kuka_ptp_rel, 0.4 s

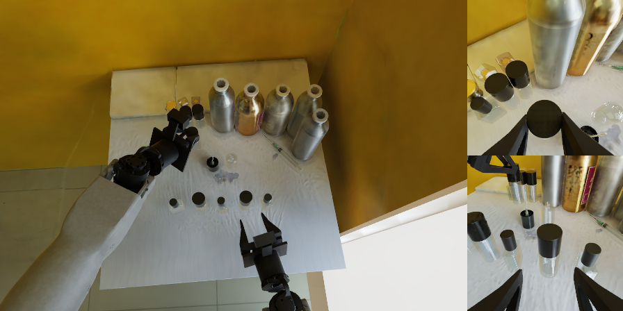R joints 18 -12 16 86 -5 8 5, 471 -114 85, 89 35 -30, 36 -93 0, 51. L joints 12 12 -26 -71 9 22 11, 668 54 124, 70 -41 -58, -51 -86 0, 31. Torso joints -30. Base. Camera 338 -74 889, 35 2 -94, 7 -100 0

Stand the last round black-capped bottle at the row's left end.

R: PTP_REL {A1 2.64, A2 -1.19, A3 -0.76, A4 3.53, A5 -0.50, A6 -0.68, A7 0.00}
R: GRIP(51.5)
L: PTP_REL {A1 -11.62, A2 4.42, A3 4.42, A4 -13.92, A5 1.94, A6 2.49, A7 -3.92}
L: GRIP(24.9)
